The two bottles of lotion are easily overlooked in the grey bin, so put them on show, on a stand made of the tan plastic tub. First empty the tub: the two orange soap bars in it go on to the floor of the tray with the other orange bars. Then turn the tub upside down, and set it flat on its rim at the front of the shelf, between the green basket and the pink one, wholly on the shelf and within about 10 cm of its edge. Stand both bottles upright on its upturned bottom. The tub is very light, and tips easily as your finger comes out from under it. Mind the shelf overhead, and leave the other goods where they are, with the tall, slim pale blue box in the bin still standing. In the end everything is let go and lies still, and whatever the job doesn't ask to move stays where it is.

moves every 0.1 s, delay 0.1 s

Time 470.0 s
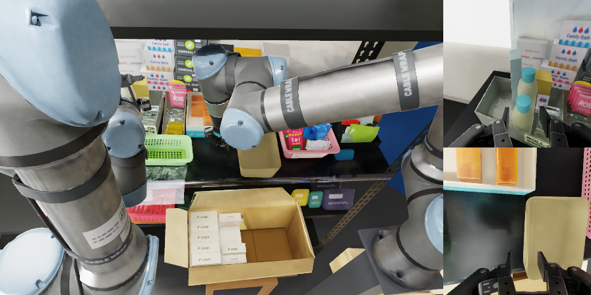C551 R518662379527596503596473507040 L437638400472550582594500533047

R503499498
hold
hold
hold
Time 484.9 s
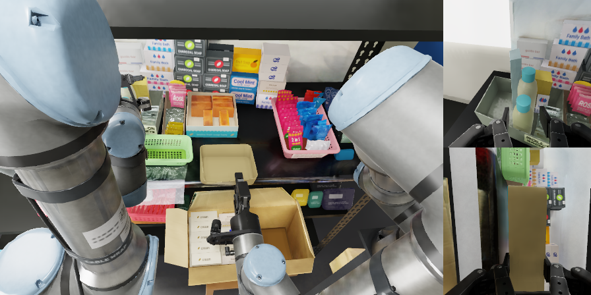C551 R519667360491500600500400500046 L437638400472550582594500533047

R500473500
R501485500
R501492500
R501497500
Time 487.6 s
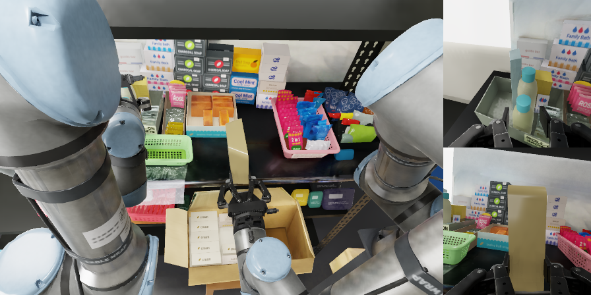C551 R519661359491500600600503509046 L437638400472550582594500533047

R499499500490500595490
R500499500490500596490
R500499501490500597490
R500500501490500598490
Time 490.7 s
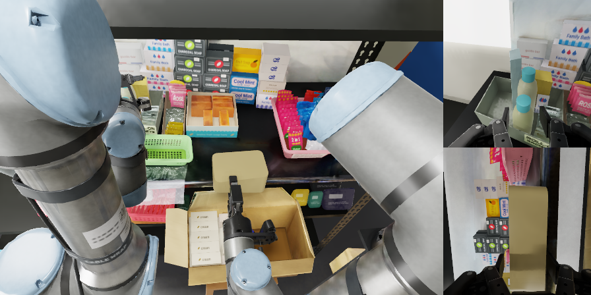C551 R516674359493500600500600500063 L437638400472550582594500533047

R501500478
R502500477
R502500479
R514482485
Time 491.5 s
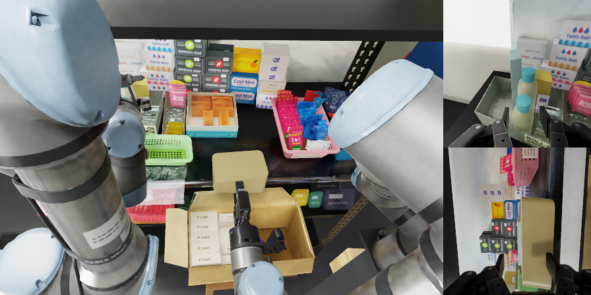C551 R521668352493500600500600501063 L437638400472550582594500533047

R506491499
R503496499
hold
R498502500
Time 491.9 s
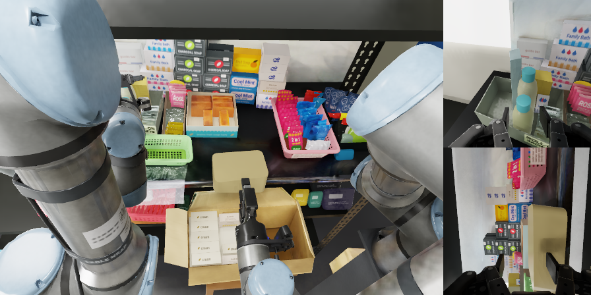C551 R523665351493500600500600500063 L437638400472550582594500533047

R497503500
R497503500
R497503500
R498503501
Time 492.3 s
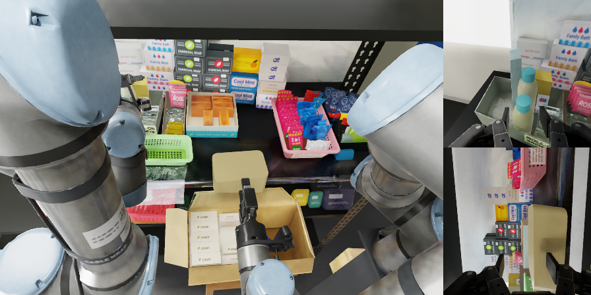C551 R522665351493500600500600500063 L437638400472550582594500533047

hold
hold
hold
hold
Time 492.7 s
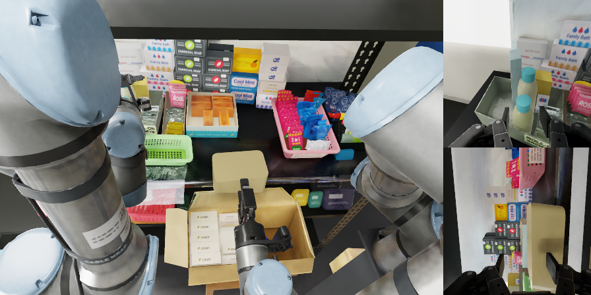C551 R522665352493500600500600500063 L437638400472550582594500533047

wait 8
R500500505
R499500511
R499500516
R498500521
R498500523
R498500525
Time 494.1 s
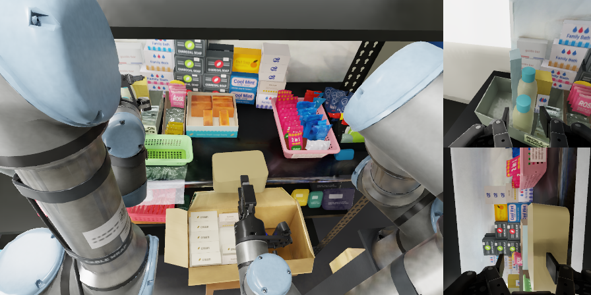C551 R522665356493500600500600501063 L437638400472550582594500533047

R498500525
R498500523
R498500523
R498501523
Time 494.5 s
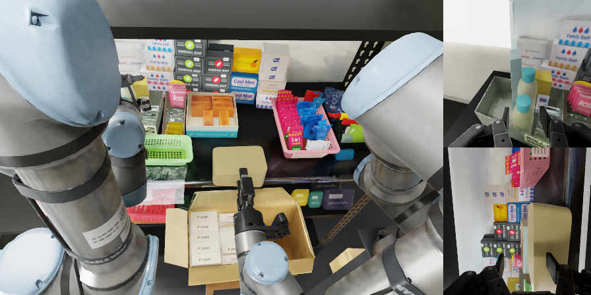C551 R522665361493500600500600501063 L437638400472550582594500533047

R498501524
R498501525
R498501523
R498500520
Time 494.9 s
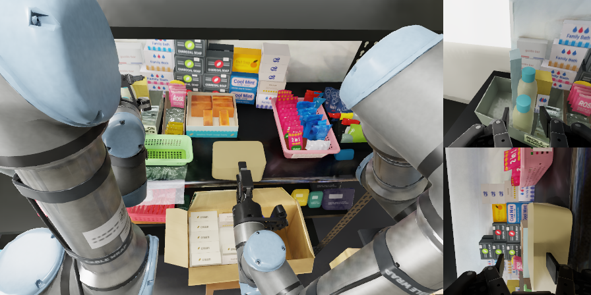C551 R521665367493500600500600500063 L437638400472550582594500533047

R498500517
R500484499
R501468482
R508454466497500500505
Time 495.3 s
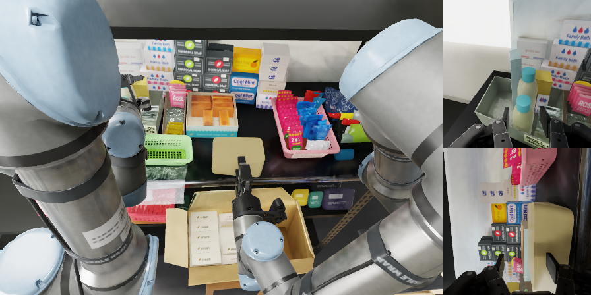C551 R521663369493500600500600500063 L437638400472550582594500533047

R514445455495500500505
R520440450493500499510
R524438448491500499510
R526438447490500499511
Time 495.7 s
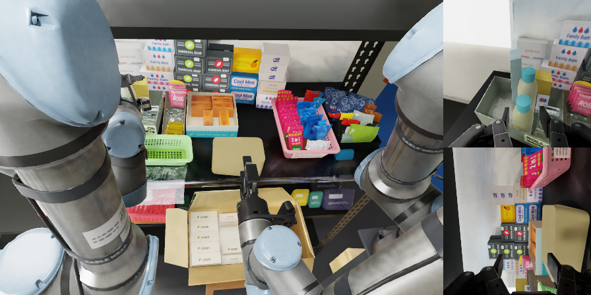C551 R524650358493504600500600496068 L437638400472550582594500533047

R527437447490500499510
R527437446490500499511
R528437446490500499509
R527437446490500499512
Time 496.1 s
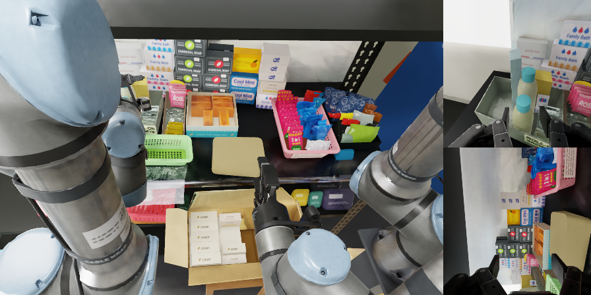C551 R530635345493512599501599488077 L437638400472550582594500533047

R527436446490499499510
R521452459492499499507
R514467472495500499505
R508481484497500500500
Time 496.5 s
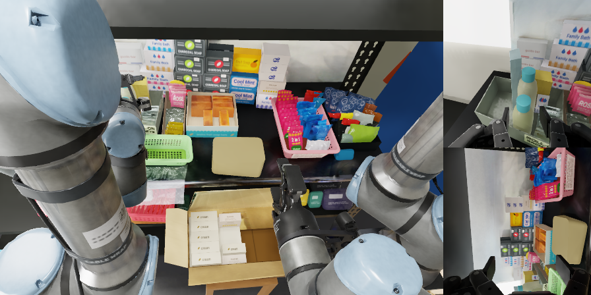C551 R536621333493519598501598481088 L437638400472550582594500533047

R504491492
R502496496
R500498498
hold
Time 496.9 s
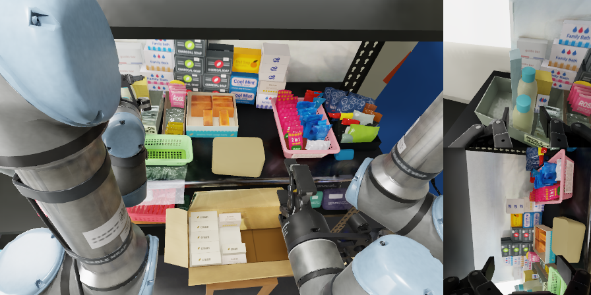C551 R537619331493521598501598480088 L437638400472550582594500533047

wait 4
L499504504
L498508508
L497512512
L496515515
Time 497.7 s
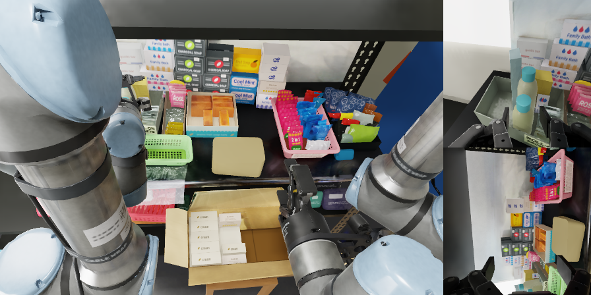C551 R537619331493521598501598479088 L436639401472550582594500533047

L496517516
L496517517
L497514513
L496513514
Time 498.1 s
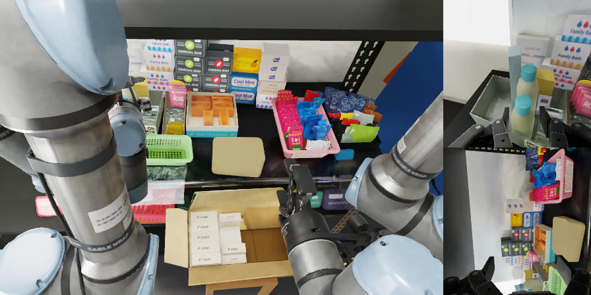C551 R537619331493521598501598479088 L436644405472550582594500533047

L495512515
L494513517
L493513519
L494512518
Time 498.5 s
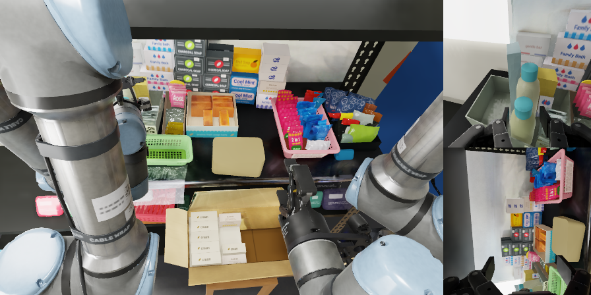C551 R537619331493521598501598479088 L434646408472550582594500533047

L494511516
L495509514
L496506510500500500460
L498504506500500500460
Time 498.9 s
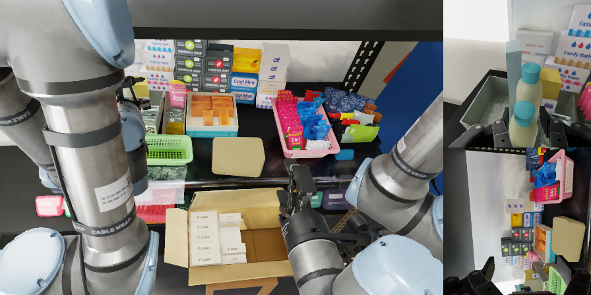C551 R537619331493521598501598480088 L433649412472550582594500533047

L499502504500500501460
L499501502
L500501501500500500467
L500501500500500500471
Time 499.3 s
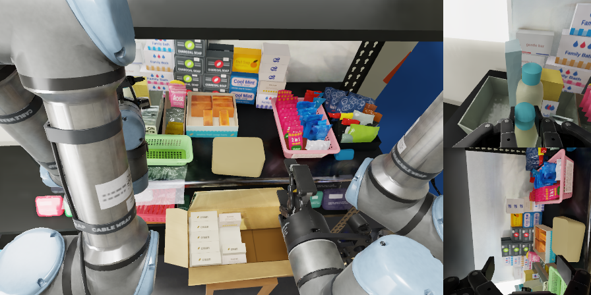C551 R537619331493521598501598480088 L433649413471550582594500533030

L500501500500500500471
L500501500500500500471
hold
hold
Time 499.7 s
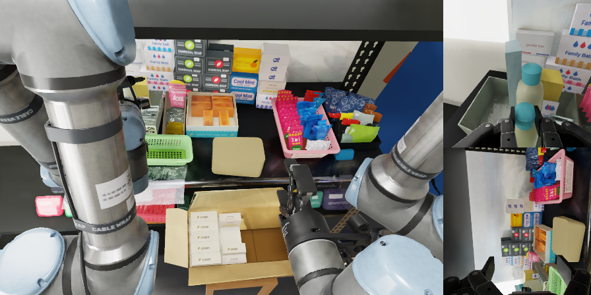C551 R537619331493521598501598479088 L433649413471550582594500533030

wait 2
L500497499
L500494499
L500471498
L500449497
L500428498
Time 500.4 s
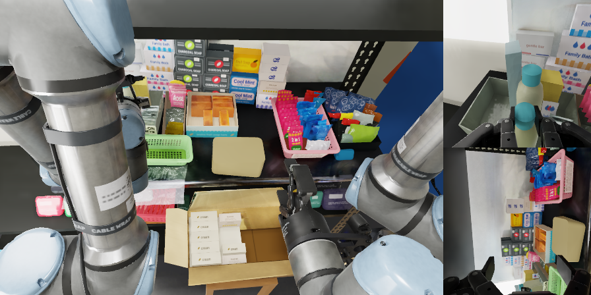C551 R537619331493521598501598479088 L433644413471550582594500533030

L500415498
L500431498
L500451498
L500471498
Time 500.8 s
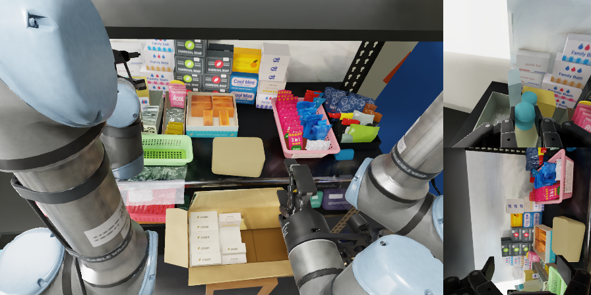C551 R537619331493521598501598479088 L433629412471550582594500533030

L500485499
L500492499
L500495500
L500497500
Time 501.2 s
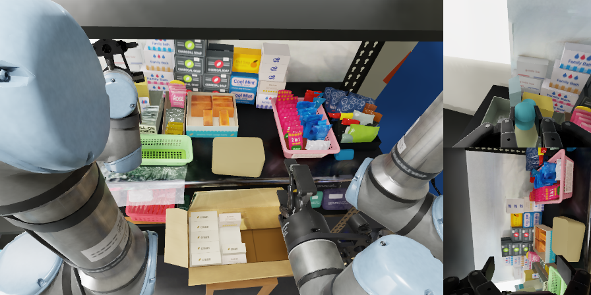C551 R537619331493521598501598479088 L433625412471550582594500533030

hold
hold
hold
hold
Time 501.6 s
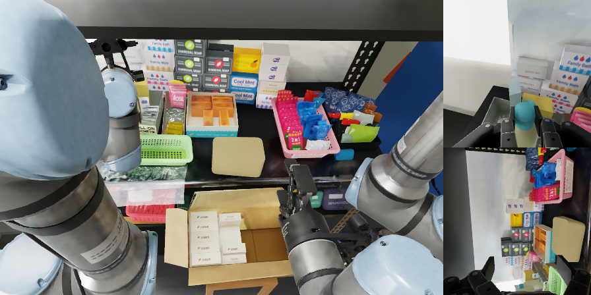C551 R537619331493521598501598479088 L433624412471550582594500533030

hold
L511502501500503500490
L541504504499511500490
L585506505499522500490
L635509501499534500490
L619508499500530500490
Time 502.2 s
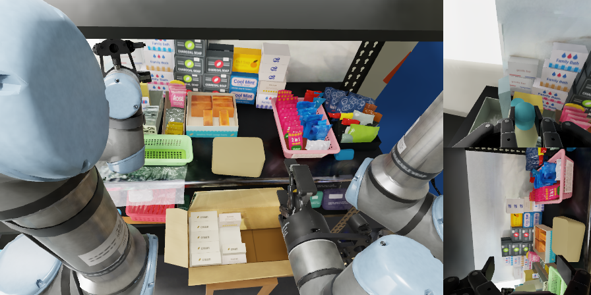C551 R537619331493521598501598479088 L445625413481550584598500522030

L651510485500537500490
L614508485500528500490
L643511468500536500490
L609508471500527500490
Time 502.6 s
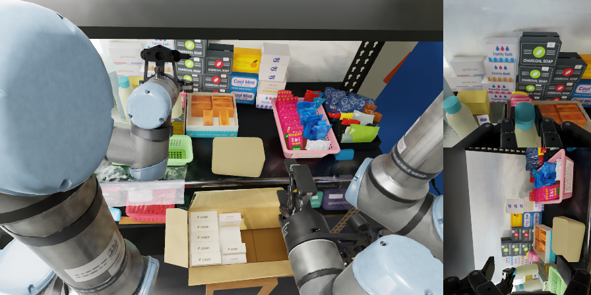C551 R537619331493521598501598479088 L477628410505550586600500495030

L634511453500534500490
L601508461500526500490
L616510445500530500490
L613511438500530500490
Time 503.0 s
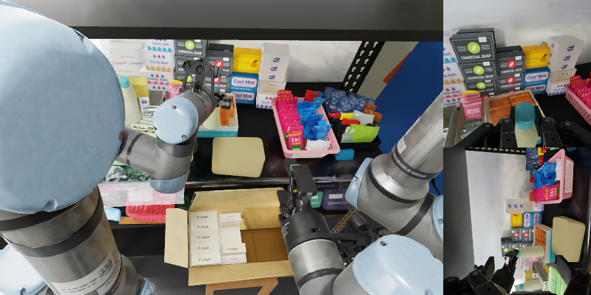C551 R537619331493521598501598479087 L509630399529550582594500467030

L589509448500524500490
L572507454500520500490
L545505470500513500490
L527503481500508500490
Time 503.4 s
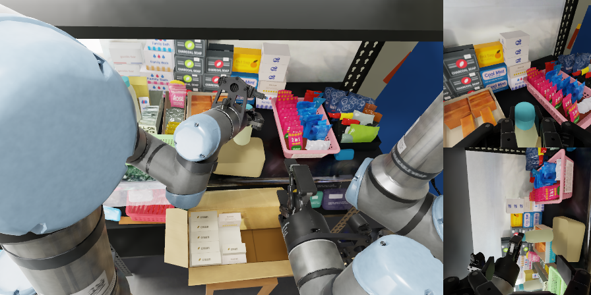C551 R537619331493521598501598479087 L527632388542550576588500452030

L515502490500504500490
L507501495
L504501497
L502500499
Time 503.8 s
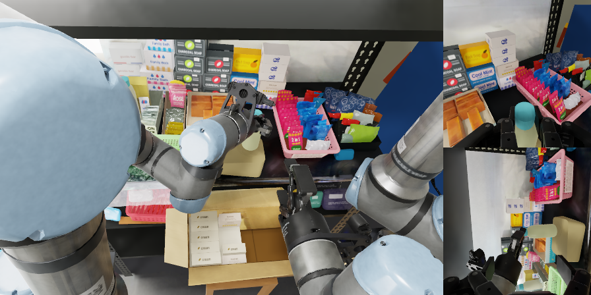C551 R537619331493521598501598479087 L530632386545550574586500449030

hold
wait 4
L499506500
L499512500
L499512500
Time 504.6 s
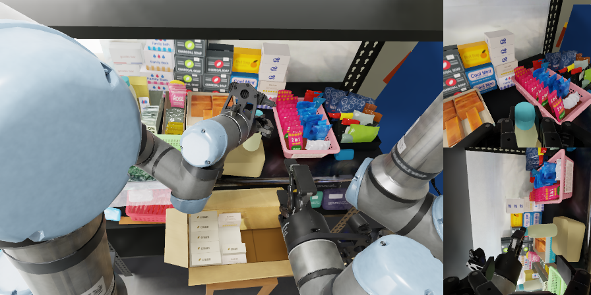C551 R537619331493521598501598479087 L531633386545550574586500449030

L499514500
L499514500
L500512500
L500510500
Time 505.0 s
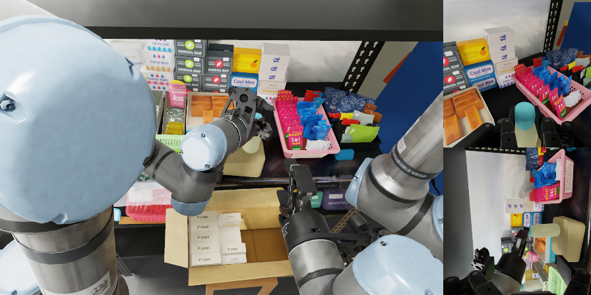C551 R537619331493521598501598479087 L530636386545550574586500449030

L500507499500500500519
L499505499500500500519
L499503499500500500519
L499502499500500500519
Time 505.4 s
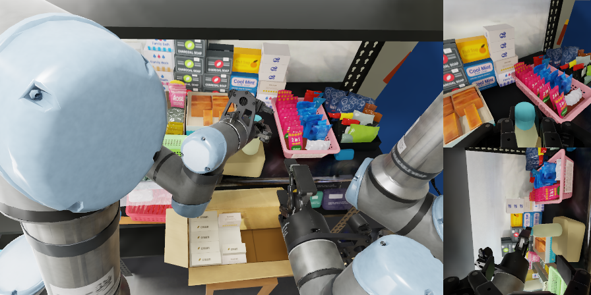C551 R537619331493521598501598479087 L530637386545550574586500449035

L500501499500500500514
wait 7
L498492497
L496484494
L493472489
